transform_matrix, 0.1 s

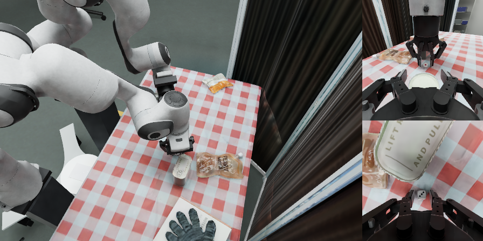R 512 50 24, 0 1 -100, -90 -44 0, 33. L 459 161 80, 46 -82 -35, -87 -49 0, 72. Camera 660 -392 890, -16 56 -81, 96 28 0
right matrix: 0.435 -0.900 -0.004 0.512 -0.900 -0.435 0.005 0.050 -0.007 0.002 -1.000 0.024; gripper: 0.033
left matrix: 0.172 -0.870 0.462 0.459 -0.302 -0.493 -0.816 0.161 0.938 0.001 -0.347 0.080; gripper: 0.072

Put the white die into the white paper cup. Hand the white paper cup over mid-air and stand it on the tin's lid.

right matrix: 0.435 -0.900 -0.003 0.513 -0.900 -0.435 0.004 0.051 -0.005 0.001 -1.000 0.025; gripper: 0.000
left matrix: 0.166 -0.870 0.465 0.460 -0.300 -0.493 -0.817 0.161 0.939 -0.004 -0.343 0.079; gripper: 0.049
